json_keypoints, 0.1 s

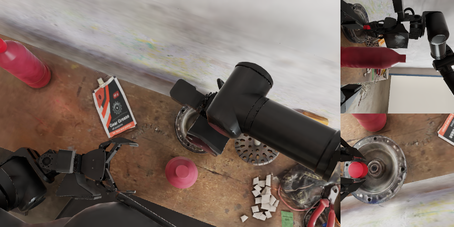R 351 -7 77, 0 1 -100, 100 -9 0, 31. L 166 99 153, 42 -91 1, -91 -42 -1, 105. Camera 166 21 982, 18 10 -98, 48 -88 0
{"right": {"points": [350.1, -7.5, 197.2, 325.3, -4.2, 77.1, 376.0, -8.9, 77.3]}, "left": {"points": [115.0, 207.4, 152.5, 109.5, 72.3, 152.9, 222.4, 125.2, 154.0]}}

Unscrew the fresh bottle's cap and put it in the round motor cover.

{"right": {"points": [347.8, -8.3, 182.5, 337.9, -6.8, 62.5, 357.8, -8.6, 62.5]}, "left": {"points": [111.3, 209.9, 150.0, 105.2, 74.9, 149.6, 218.3, 127.2, 149.8]}}
